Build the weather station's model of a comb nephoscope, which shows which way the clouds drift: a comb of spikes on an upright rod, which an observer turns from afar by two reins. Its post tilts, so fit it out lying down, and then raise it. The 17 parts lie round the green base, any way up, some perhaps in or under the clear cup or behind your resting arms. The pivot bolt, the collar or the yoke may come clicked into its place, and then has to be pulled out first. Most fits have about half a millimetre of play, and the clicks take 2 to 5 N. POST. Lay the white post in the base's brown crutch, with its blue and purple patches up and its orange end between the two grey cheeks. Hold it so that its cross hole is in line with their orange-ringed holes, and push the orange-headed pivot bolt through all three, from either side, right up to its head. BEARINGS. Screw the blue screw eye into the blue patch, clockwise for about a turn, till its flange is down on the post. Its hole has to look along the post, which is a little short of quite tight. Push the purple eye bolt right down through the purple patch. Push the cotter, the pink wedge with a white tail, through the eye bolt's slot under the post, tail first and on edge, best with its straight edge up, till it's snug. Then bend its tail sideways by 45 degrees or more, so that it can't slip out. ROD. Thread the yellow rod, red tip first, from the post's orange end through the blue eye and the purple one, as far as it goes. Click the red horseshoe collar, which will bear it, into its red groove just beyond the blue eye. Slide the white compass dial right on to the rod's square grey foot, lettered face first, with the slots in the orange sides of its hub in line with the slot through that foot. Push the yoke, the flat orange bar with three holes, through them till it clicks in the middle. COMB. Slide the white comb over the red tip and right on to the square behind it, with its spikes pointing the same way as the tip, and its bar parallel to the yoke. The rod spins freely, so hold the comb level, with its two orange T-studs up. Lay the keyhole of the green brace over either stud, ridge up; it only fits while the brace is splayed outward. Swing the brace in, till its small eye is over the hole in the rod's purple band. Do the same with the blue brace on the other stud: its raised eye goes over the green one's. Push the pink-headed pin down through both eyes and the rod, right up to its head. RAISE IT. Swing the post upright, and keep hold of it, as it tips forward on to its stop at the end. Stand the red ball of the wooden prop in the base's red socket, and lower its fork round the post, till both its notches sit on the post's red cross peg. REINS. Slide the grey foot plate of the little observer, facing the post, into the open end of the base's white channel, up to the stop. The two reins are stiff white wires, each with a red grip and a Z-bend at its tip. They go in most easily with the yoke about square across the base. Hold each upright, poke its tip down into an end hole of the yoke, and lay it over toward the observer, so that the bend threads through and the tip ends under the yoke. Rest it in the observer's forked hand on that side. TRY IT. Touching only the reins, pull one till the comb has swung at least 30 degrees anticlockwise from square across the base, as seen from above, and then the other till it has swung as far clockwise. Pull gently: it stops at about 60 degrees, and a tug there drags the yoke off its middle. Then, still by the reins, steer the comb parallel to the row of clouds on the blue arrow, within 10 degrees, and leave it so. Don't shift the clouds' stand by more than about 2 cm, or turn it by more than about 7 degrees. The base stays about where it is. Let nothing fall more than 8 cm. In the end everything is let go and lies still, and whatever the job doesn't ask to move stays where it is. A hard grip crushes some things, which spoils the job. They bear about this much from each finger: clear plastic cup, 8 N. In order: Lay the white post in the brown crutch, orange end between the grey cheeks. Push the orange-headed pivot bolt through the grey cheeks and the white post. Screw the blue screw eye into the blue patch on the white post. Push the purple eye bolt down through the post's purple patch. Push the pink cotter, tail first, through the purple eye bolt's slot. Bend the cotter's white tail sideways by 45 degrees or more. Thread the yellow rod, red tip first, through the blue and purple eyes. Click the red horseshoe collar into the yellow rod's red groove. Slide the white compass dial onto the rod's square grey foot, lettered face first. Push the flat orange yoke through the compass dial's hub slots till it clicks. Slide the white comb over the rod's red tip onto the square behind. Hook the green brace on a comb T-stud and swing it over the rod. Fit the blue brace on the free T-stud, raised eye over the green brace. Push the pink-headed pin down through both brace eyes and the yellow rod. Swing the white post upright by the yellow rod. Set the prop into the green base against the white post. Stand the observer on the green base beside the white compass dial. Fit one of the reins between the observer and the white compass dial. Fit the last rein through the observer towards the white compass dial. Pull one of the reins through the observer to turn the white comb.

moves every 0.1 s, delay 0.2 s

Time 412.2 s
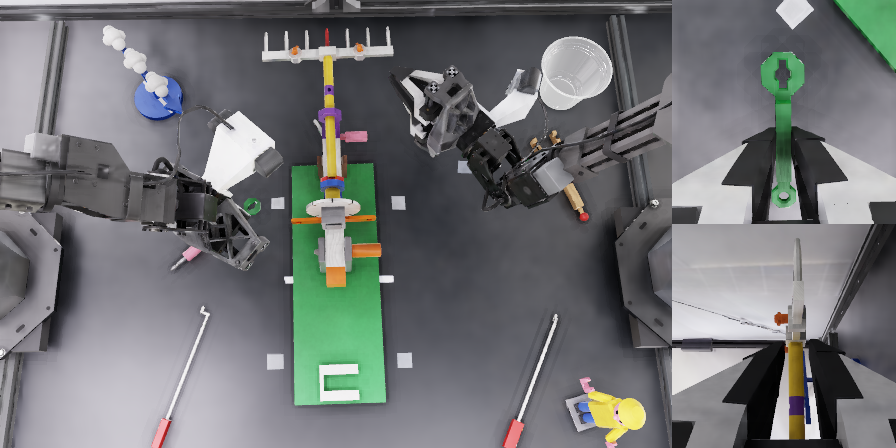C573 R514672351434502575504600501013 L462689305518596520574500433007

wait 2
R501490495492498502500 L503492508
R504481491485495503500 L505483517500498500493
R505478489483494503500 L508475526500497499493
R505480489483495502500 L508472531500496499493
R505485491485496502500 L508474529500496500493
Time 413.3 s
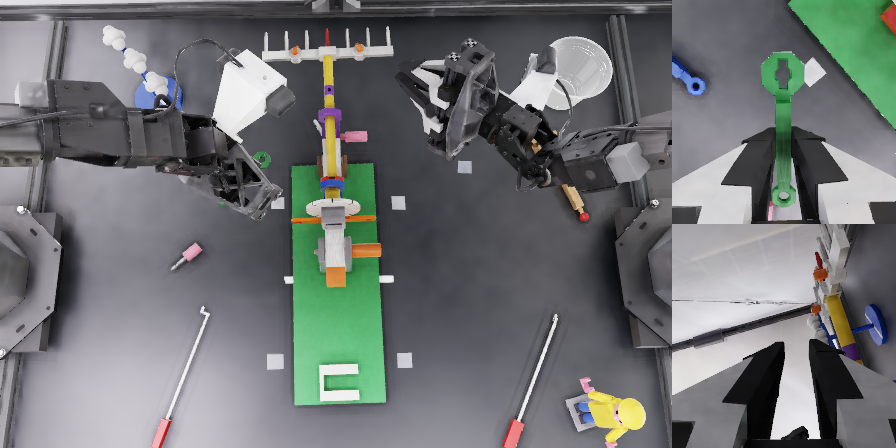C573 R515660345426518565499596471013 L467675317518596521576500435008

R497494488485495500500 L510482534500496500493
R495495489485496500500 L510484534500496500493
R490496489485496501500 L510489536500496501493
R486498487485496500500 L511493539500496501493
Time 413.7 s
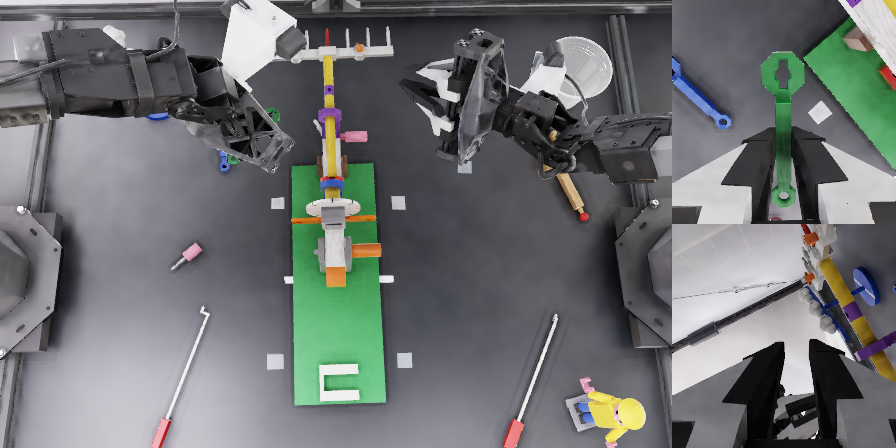C573 R516657341423529557499589454013 L471667328518596523579500438008

R485499488486496500500 L510496538500496500493
R482500484484496500500 L510497539500495500493
R479502481483496499500 L511498540500495500493
R481502483487496498500 L509499532500497500493
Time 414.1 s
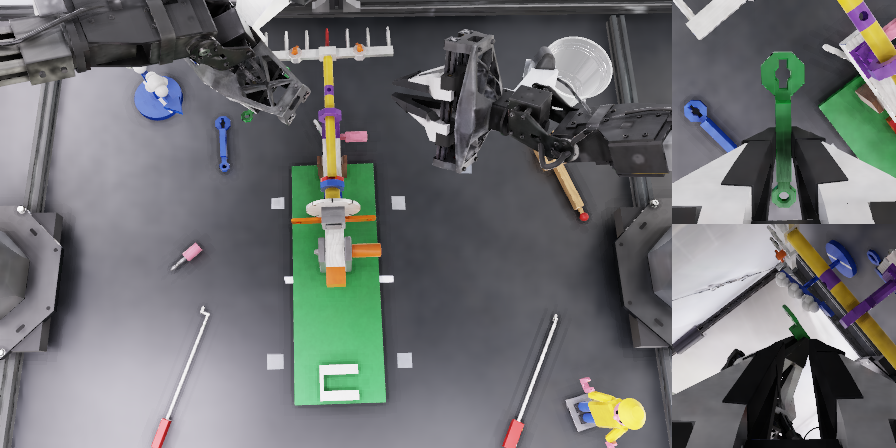C573 R513657337421539548501578438013 L475663340517596524581500441008

R481504480485496497500 L505508520
R480506477480497496500 L504516511
R479508473478498494500 L503515506
R480507471478498492500 L501509504
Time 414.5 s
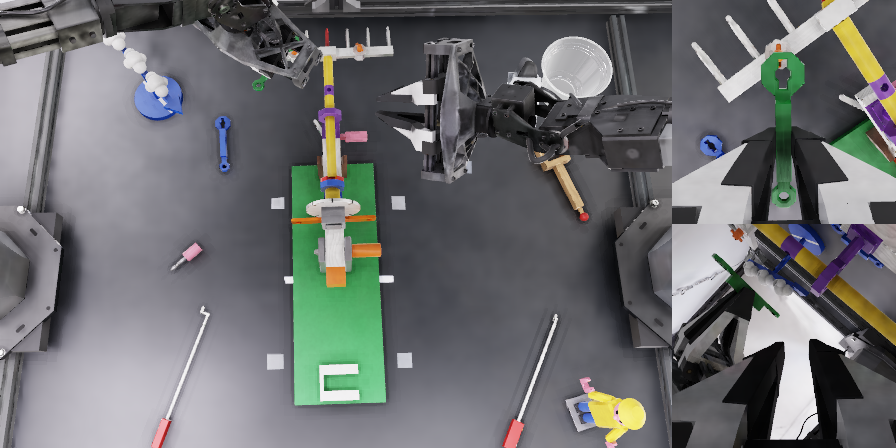C573 R508657332421549537505565424013 L478664349516596524583500444008

R483507471478499491500 L499505502
R485505472479501489500 L498505503
R489505472482501487500 L498505503
R491504473483501487500 L498503502
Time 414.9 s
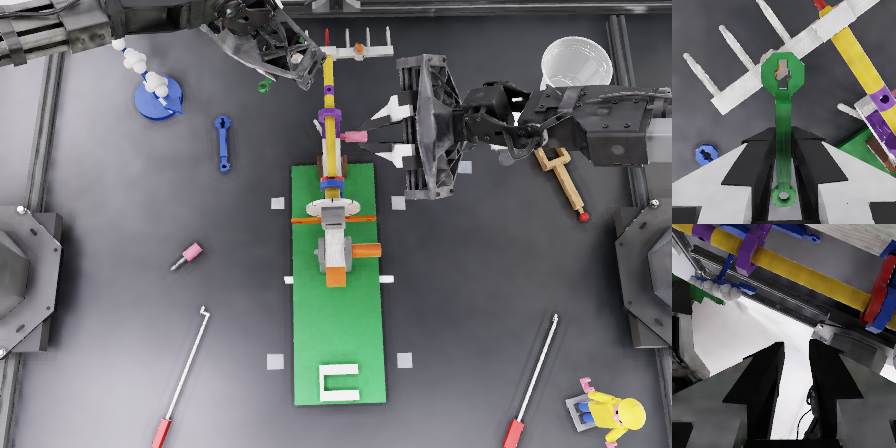C573 R503659323425563521509540409013 L479666350517596524583500444008

R493503482488501491500 L499502501
R496503483489502492500 L499502500
R497502485489503491500
R497501483489503491500
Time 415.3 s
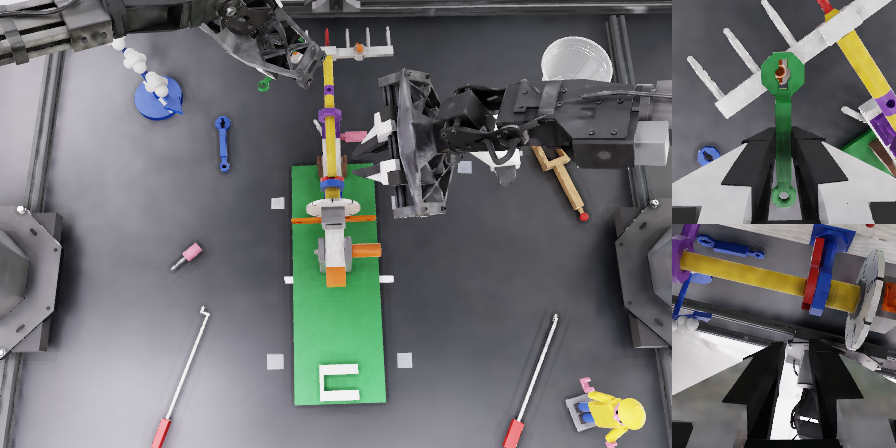C573 R501660316434575510511522403013 L479666350516596524583500444008

R496502488493502493500
R497501490494502494500
R498501491494502494500
R498501489494503493500
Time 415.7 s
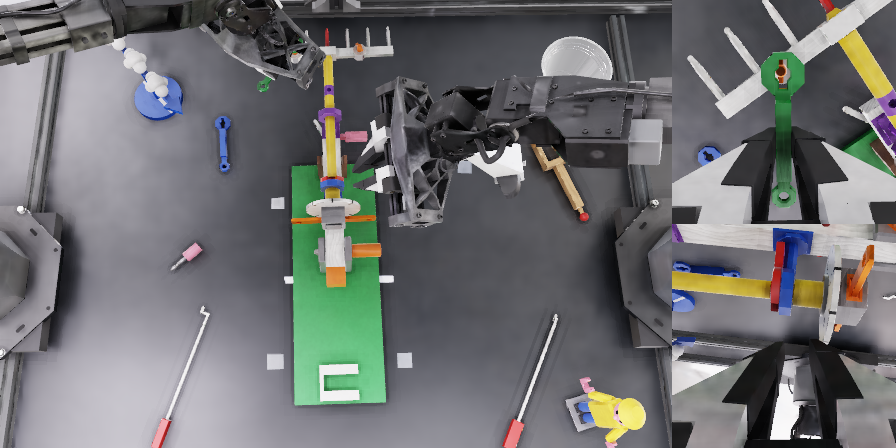C573 R501660312442581504508511401013 L479667350516596524583500444008

R498500488494503493500
R498500488494503493500
R498501491495502495500
R497502495497501497500
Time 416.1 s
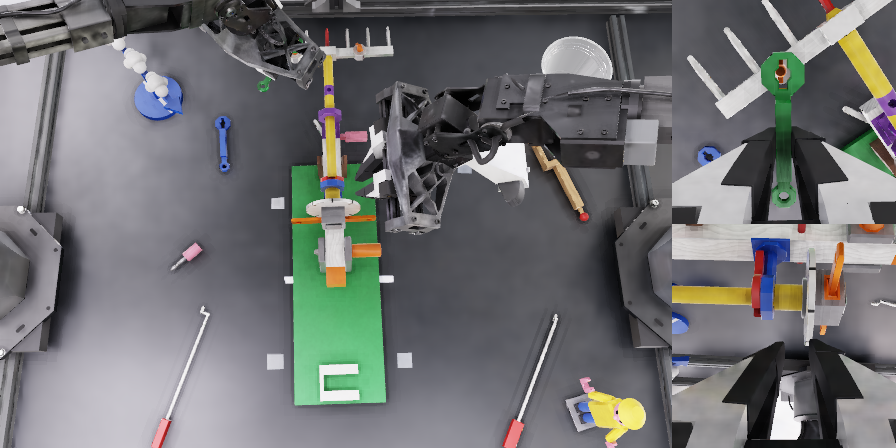C573 R502659309448585501505504400013 L479667350516596524583500444008

R496502497
R496502498
R496502497
R496502497
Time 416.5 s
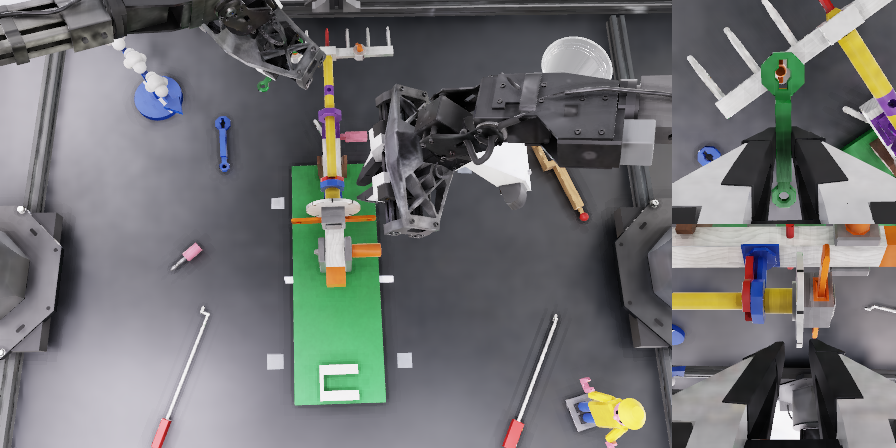C573 R502659308450587500505502400013 L479667350516596524583500444008

R497502497
R498501498
hold
hold
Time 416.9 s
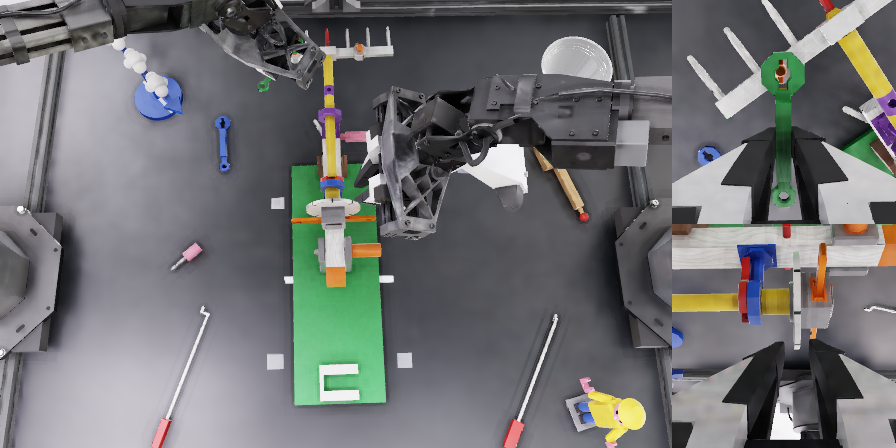C573 R502660307451587499504501400013 L479667350516596524583500444008

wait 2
R497506500
R494511500
R493510500
R494509500
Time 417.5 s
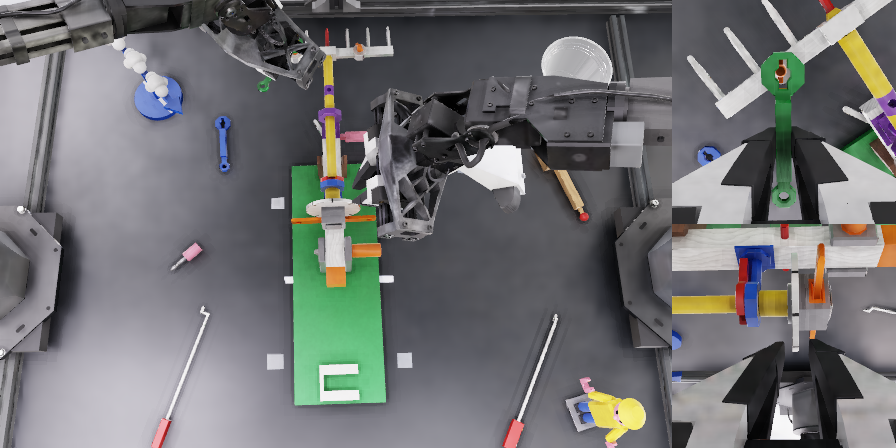C573 R501661307451587499504501400013 L479667350516596524583500444008

R495508500
R496506500
R496505499
R496506500
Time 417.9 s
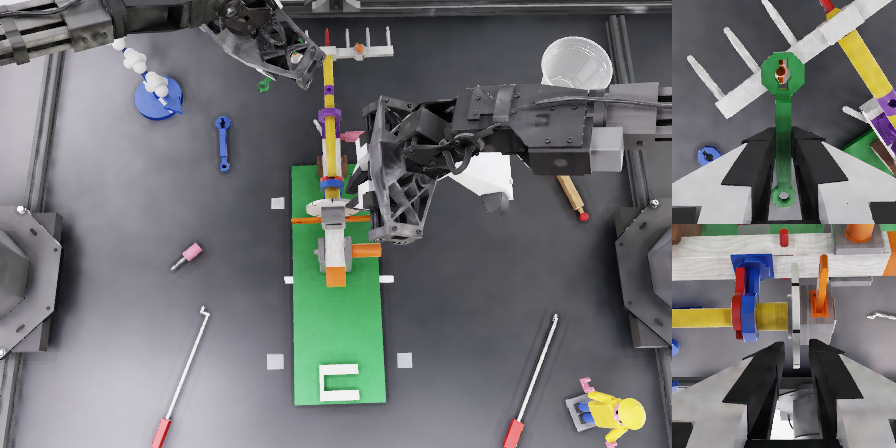C573 R499665307451587499504501400013 L479667350516596524583500444008

R496505500
R496505500
R497504500
R497501500
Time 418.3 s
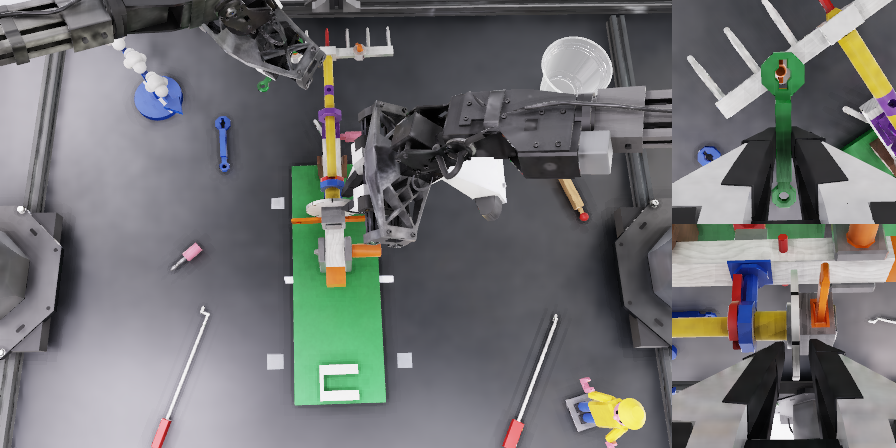C573 R498667307451587499503501400013 L479667350516596524583500444008

hold
hold
hold
R500499500501499501486
